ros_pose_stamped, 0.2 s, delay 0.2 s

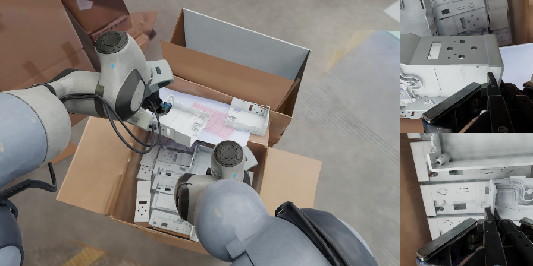R 422 -89 177, 8 -5 -100, 20 98 -3, 3. L 571 140 364, 8 -12 -99, 36 93 -9, 3. Camera 151 -24 1148, 42 3 -91, 8 -100 0
right_pose: {position: {x: 0.4222, y: -0.0886, z: 0.1770}, orientation: {x: 0.102, y: 0.994, z: -0.019, w: 0.040}}
right_gripper: {position: 0.0030}
left_pose: {position: {x: 0.5713, y: 0.1402, z: 0.3641}, orientation: {x: 0.183, y: 0.980, z: -0.053, w: 0.050}}
left_gripper: {position: 0.0033}

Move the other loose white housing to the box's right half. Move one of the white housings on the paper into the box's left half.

right_pose: {position: {x: 0.3994, y: -0.1288, z: 0.1735}, orientation: {x: 0.092, y: 0.995, z: -0.008, w: 0.045}}
right_gripper: {position: 0.0000}
left_pose: {position: {x: 0.4811, y: 0.1690, z: 0.3655}, orientation: {x: 0.129, y: 0.987, z: -0.031, w: 0.091}}
left_gripper: {position: 0.0000}
